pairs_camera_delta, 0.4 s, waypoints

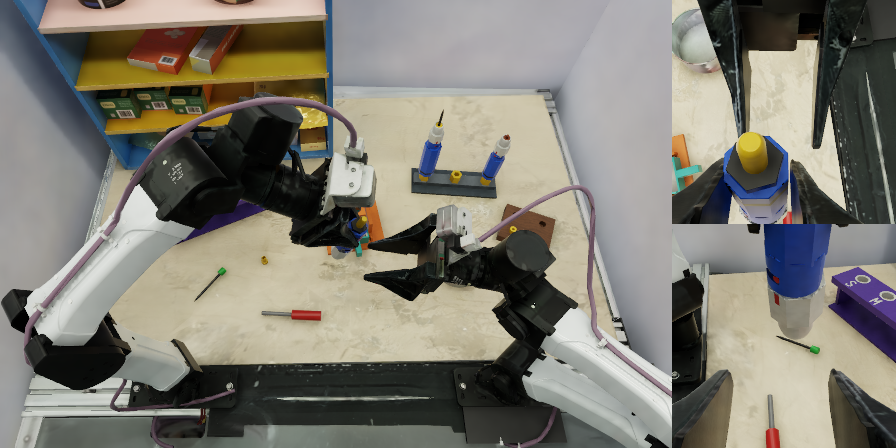R 58 54 709, -98 -18 -5, 14 -88 46, 45. L 25 9 647, 86 30 41, -10 89 -44, 26. Camera 949, 0 -49 -87

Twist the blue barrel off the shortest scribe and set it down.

R: grip=+1 | L: position x=-1 y=+7 z=+3 rotation rx=-0.8 ry=-0.7 rz=+1.5 grip=-26
